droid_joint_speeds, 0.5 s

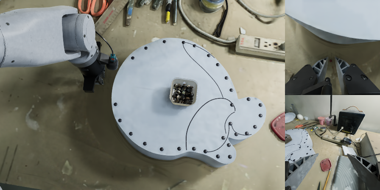R joints 12 34 -11 -119 65 33 31, 354 -414 210, 77 27 -58, 35 -94 4, 82. L joints 148 62 -112 -94 -71 17 -37, 413 178 31, -1 -16 -99, -100 -7 2, 19. Camera 118 4 852, 31 5 -95, 16 -99 0

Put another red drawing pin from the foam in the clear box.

[0.00, 0.00, 0.00, 0.00, 0.00, 0.00, 0.00, 0.01, -0.02, 0.04, -0.01, -0.04, -0.16, 0.26, 0.12, 0.76]
